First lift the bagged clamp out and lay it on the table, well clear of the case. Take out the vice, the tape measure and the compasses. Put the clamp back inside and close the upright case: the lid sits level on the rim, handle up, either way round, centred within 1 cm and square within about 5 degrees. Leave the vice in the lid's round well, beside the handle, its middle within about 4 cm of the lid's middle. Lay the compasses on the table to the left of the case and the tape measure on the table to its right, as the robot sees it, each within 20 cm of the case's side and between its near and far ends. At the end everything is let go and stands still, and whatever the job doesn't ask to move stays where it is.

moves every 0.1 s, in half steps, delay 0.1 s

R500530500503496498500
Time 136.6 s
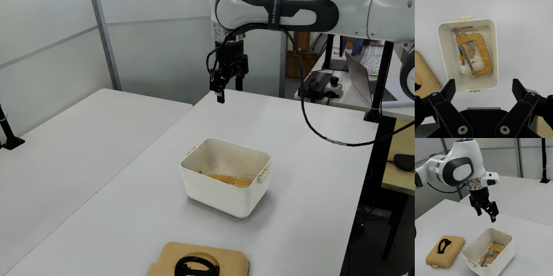C534 R506615472499600500562500579089e599564397

R501560497509492495500
R501582497509488492500
R506592494516482488500
R510594494520476486500
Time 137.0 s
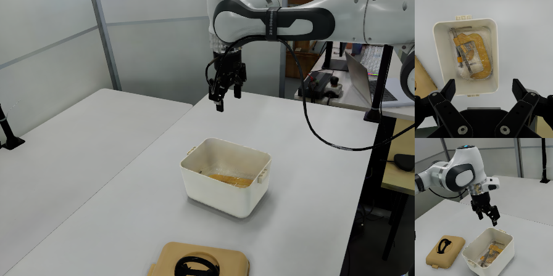C534 R505624472501600502560498580089e598564397

R512588493523474484500
R516586491523472484460
R516584491524472486460
R518580492524472486460
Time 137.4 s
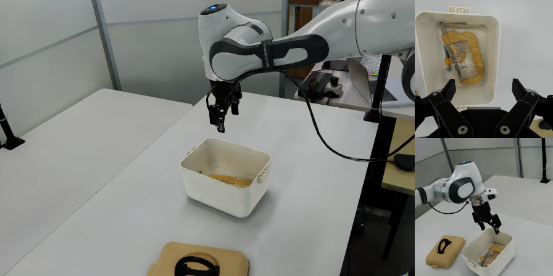C534 R504639472508599512550485585080e597564396

R519580493524470486474
R519578493524472486490
R518574494522474487500
R515550494517480490500
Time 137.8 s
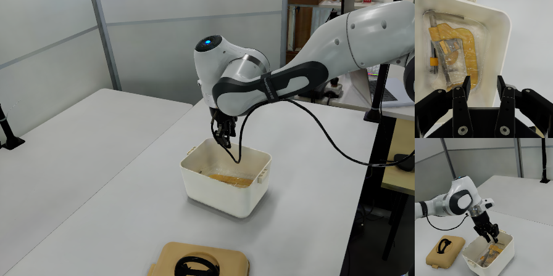C534 R505653472513596525536472589046e597564394

R511540496511488496500
R507534500508496498500
R506532503
R505530504
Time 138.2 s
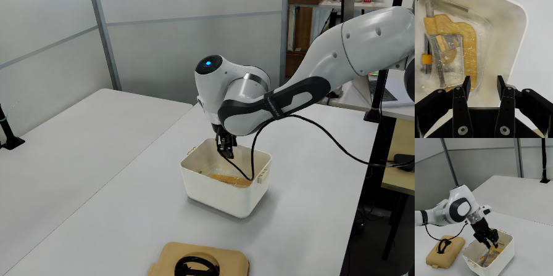C534 R506661471515594529529468590046e596564394

R500526504
R500524504
R500520507
R500518507
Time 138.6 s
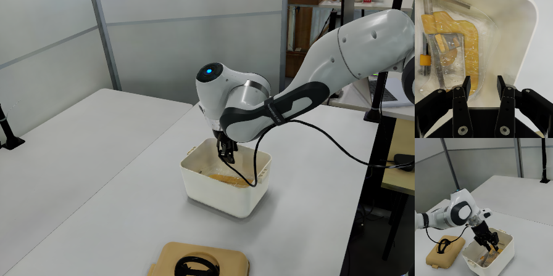C534 R506665470515594530529467590046e596564394

R500518507
R500516507
R501510509
R501506509
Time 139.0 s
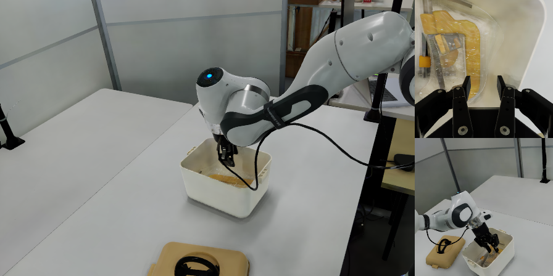C534 R506668470515594530529467590046e595565395

R501502509
R501500509
R501498509
R501498509
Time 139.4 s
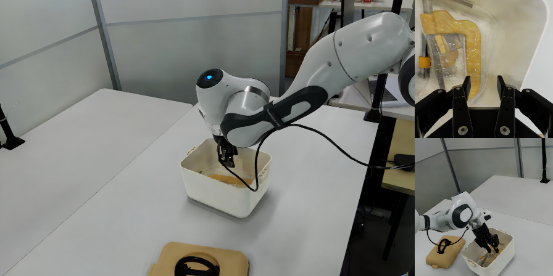C534 R506668470515594530529467590046e595565395

R501500506
R503500505
hold
hold
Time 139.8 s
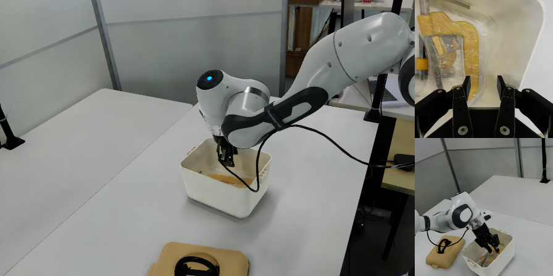C534 R506668471515594531529466589046e595565395

hold
hold
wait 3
R500528500498500497500
R501558502496500493500
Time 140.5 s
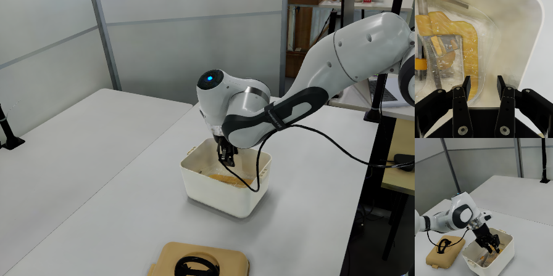C534 R506669471515594531529465589046e594565395

R501558502497500495500
R496572505
R496574505
R496556505
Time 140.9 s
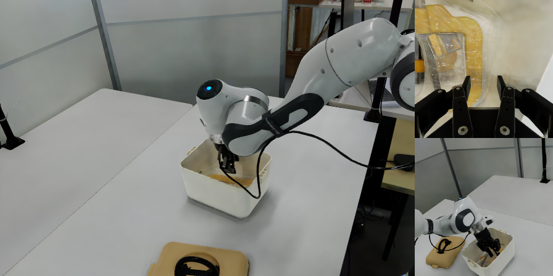C534 R507677471517594530528466590046e592566397

R498554504
R496548505
R496546505
R498542504
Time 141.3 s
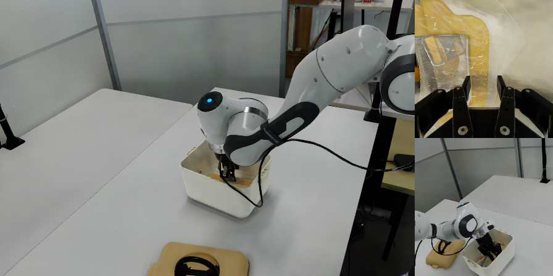C534 R507685471517594530528466590046e589568399

R499536505
R499530505
R499524505
R498520504
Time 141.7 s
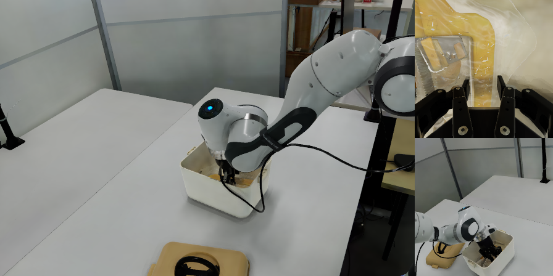C534 R507690471517594530528466590046e587570400

R498516504
R498516504
R498514504
R498516504
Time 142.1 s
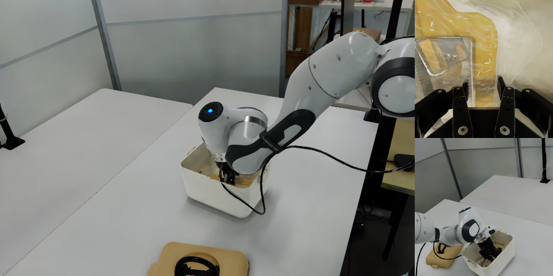C534 R507692471517594530528466590046e586570401

R498516504
R499512505
R499510505
R499510505
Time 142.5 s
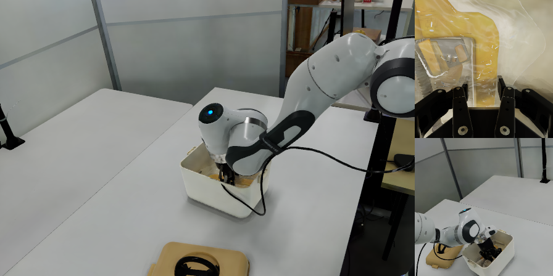C534 R507693471517594530529466590046e586571401

R498510504
R498510504
R498510504
R498510504
R499510503
R499510503
R499510503
R498510501
R498510501
R498510501
R498504501501502497460
R498498501501502497460
R498500501501500497460
R498498501499500498462
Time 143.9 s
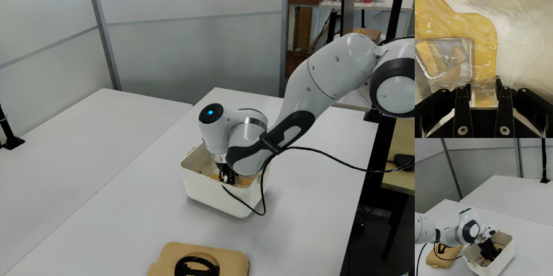C534 R507693471517594530529466589038e586571401

R498498501499500498462
R498498501499500498462
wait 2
R498456501
R498414501
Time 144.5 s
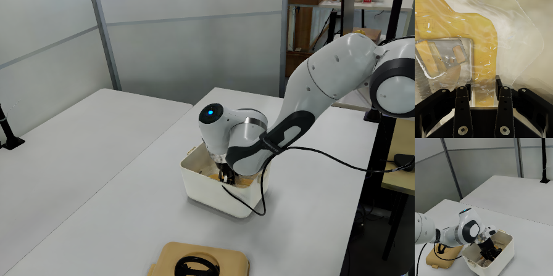C534 R507692471517594531529466589038e586570401

R497372499
R499340494
R503326485
R507326480496500500490
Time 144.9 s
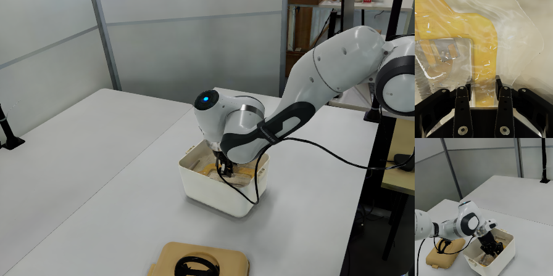C534 R506680474518593532530464588038e589569399

R509334481494504501490
R509342481494506501490
R534368499493506500490
R557392515493506500490
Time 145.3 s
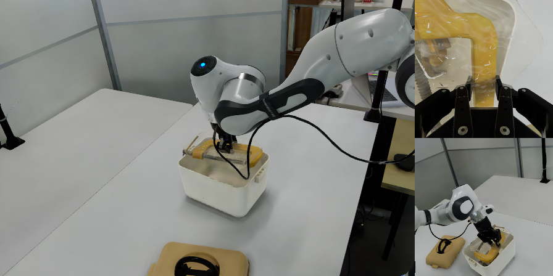C534 R507658475519593532533463587038e594565395

R579430528491506501490
R592458534492506502490
R588476527492506502490
R588490520492504502490
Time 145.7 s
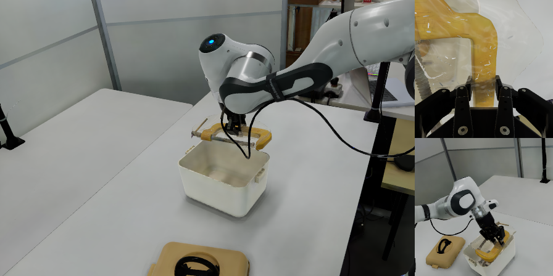C534 R516648483522592531537462585038e598563395

R585498515493504504490
R579500512494502506490
R580504513494502506490
R582508517495502507490
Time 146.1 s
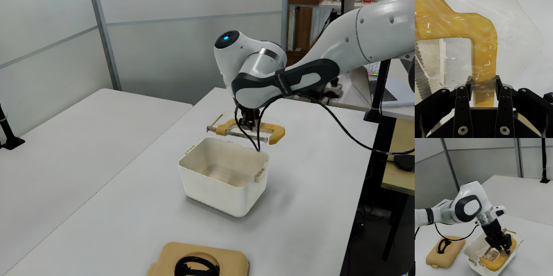C534 R528650490525592529541463583038e602562395

R576508516495502507490
R576514516497502506490
R576518516497502506490
R570520512497500506490
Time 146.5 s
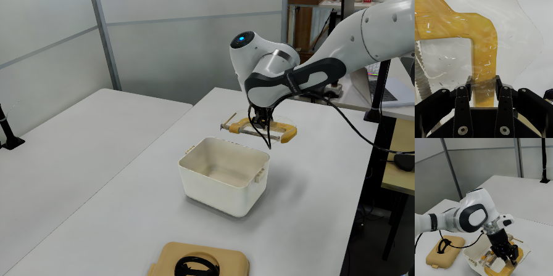C534 R539655496526593527545464582038e604562396

R570528512499500505490
R568534513499502505490
R563534512
R558542512500500504490
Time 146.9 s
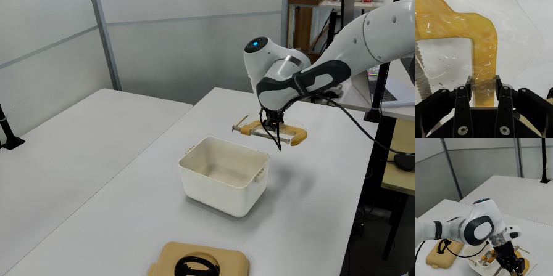C534 R549661501526593525548465580038e606562397

R554552513500502504490
R546554510
R541564511
R539568512501500502490
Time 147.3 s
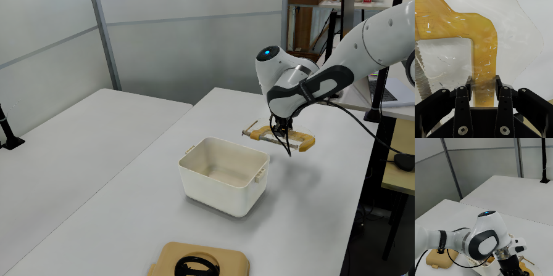C534 R557670504526594524551466579038e606562399

R534566510
R528560509
R519552505
R513542502
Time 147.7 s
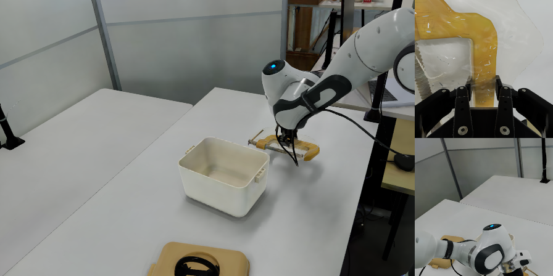C534 R562682506526594523551466579038e604564403

R509532499
R506522499
R506516499
R506508499
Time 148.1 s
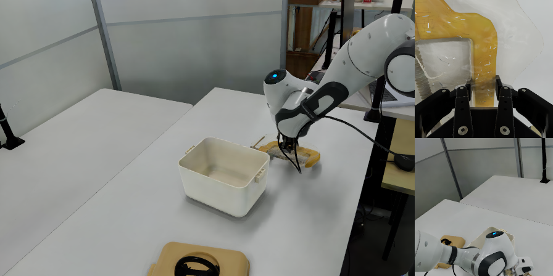C534 R564689507526594523550466579038e602566406

R505506497
R502504496
R501506495
R501506495
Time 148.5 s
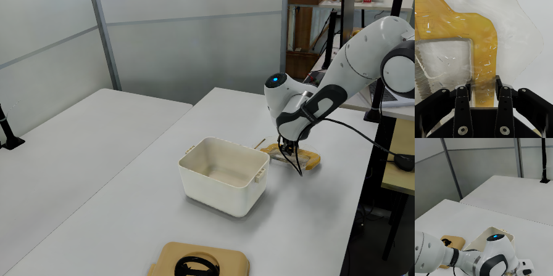C534 R564692508526594524550466579038e601567408

R501502495
R501498495
R501498495
R503496494
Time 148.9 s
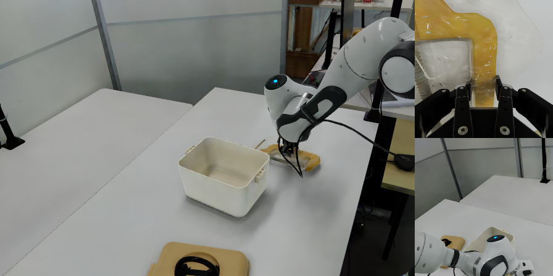C534 R564693508526593524550465579038e601567408

R502496492
R502496492
R501496490
R501496490
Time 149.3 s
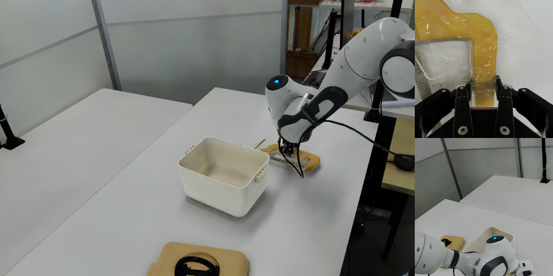C534 R564693508525594525551465579038e601567408

R501496490
R500496493
R500494496
R499494498
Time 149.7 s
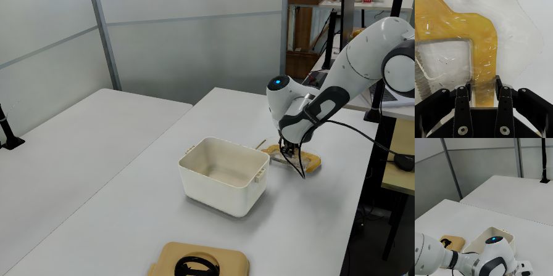C534 R564693507525594525551466579038e602567407

R498494501
R499494503
R500496504
R500496504
R499496503
R499496503
hold
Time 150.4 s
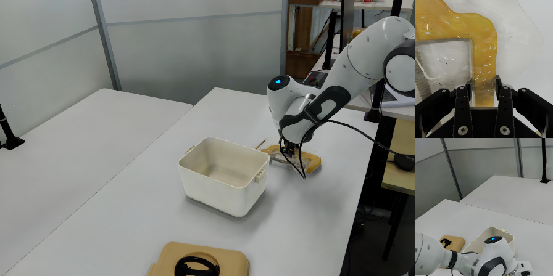C534 R564693507525594525551466579038e602566407

hold
hold
hold
R499500503499500498514
R499500503499500498512
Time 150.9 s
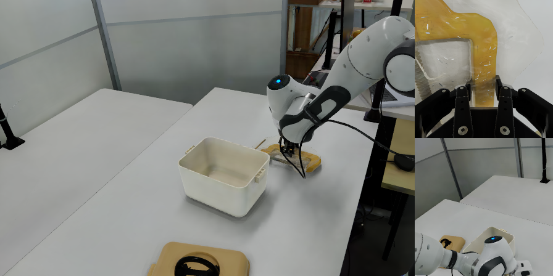C534 R564693507525594525551466579038e602566407

R499498503500500500512
R499498503500500500508
R495464496
R489430490
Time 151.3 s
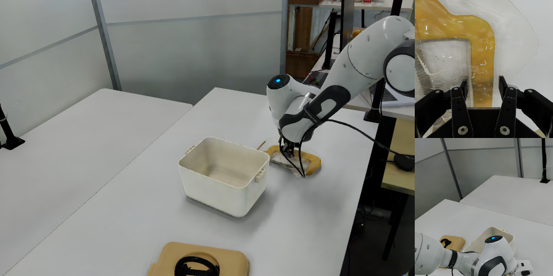C534 R564692507525594525551466579050e602566406

R473394478
R458374464
R436378447
R419390434
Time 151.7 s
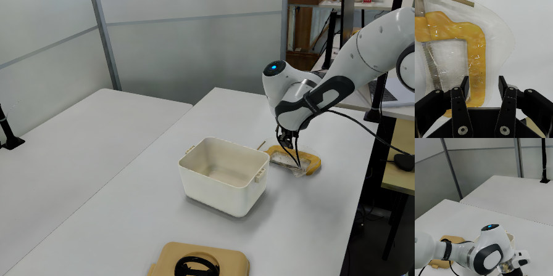C534 R561678506527593526551463578050e605563402

R404412427491492505510
R395426425486488508510
R400446431484486509510
R407458441483484510500
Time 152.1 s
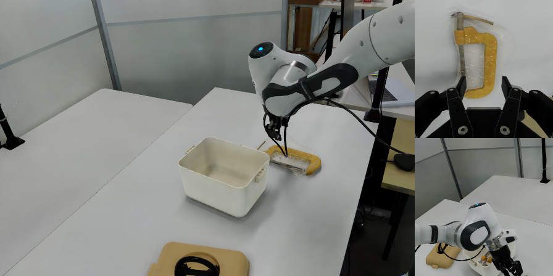C534 R548662496524594525549466580060e608561395

R417468449484482509500
R418474451483482507500
R417478449482482508500
R414480448482482508500
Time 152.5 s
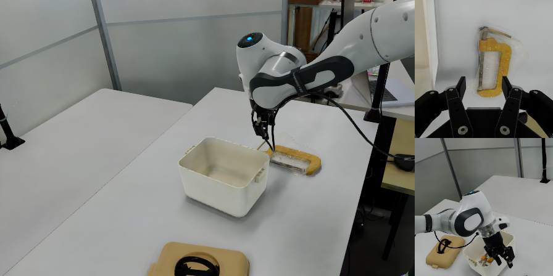C534 R536655488519596522544472585060e607560393

R409488451483480510500
R404494452483480510500
R404502454483480507500
R401518458483482507500
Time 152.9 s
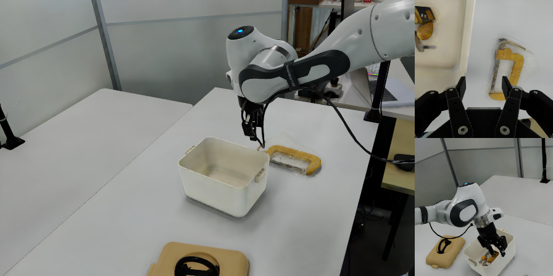C534 R524651479513598518537479590060e606561392

R398530460482482508500
R400540464482482508500
R404554471482480508500
R405566477483480507500
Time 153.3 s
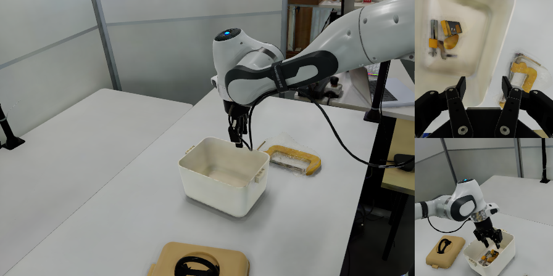C534 R512653472509599512531485594060e601562394

R407572480484480509500
R408580485485482511500
R410586488484482512500
R416584491485482511500
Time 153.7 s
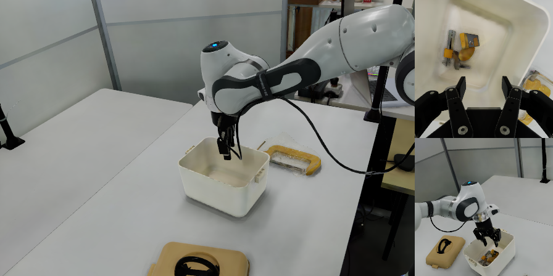C534 R502661468507600506523492597060e595566398

R432568498488486512500
R443562501492488510500
R453554502492492510500
R457550502493492509500
